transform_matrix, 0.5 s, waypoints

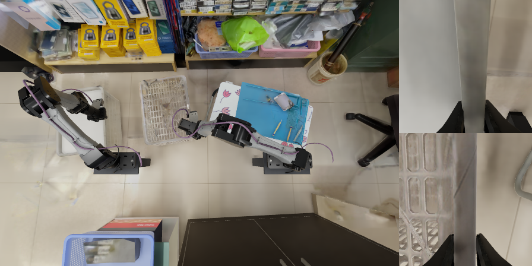R 208 57 235, 29 20 -93, 16 -97 -16, 17. L 269 609 239, -1 -2 -100, 13 -99 2, 15. Camera 0 -1 1296, 16 1 -99, 0 -100 -1
right matrix: 0.942 0.162 0.292 0.208 0.105 -0.974 0.202 0.057 0.317 -0.159 -0.935 0.235; gripper: 0.017
left matrix: 0.991 0.135 -0.011 0.269 0.134 -0.991 -0.017 0.609 -0.013 0.015 -1.000 0.239; gripper: 0.015

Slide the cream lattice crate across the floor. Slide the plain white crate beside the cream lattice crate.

right matrix: 0.939 0.162 0.305 0.211 0.096 -0.971 0.221 0.051 0.332 -0.178 -0.927 0.232; gripper: 0.000
left matrix: 0.991 0.134 -0.011 0.268 0.133 -0.991 -0.017 0.610 -0.013 0.016 -1.000 0.248; gripper: 0.046
